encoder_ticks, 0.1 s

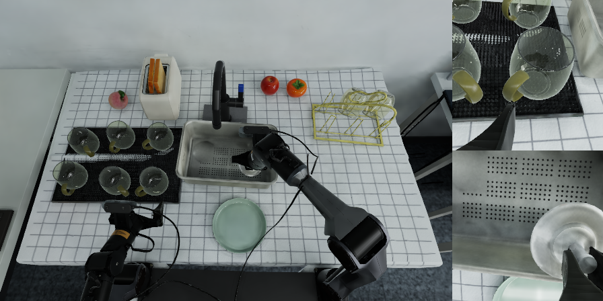R joints 37 102 -89 -3 66 39, 327 -57 164, 22 11 -97, 5 -99 -10, 13. L joints 0 27 -13 -15 27 8, 196 271 140, 77 -12 -62, -5 -99 12, 100. Camera 9 -1 937, 42 3 -91, 3 -100 -2
2473,3205,1033,2010,2803,2491,13,2043,2357,1897,1882,2361,2136,100

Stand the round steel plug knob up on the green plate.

2529,3146,1098,2000,2804,2513,0,2109,2404,1873,1768,2383,2307,100
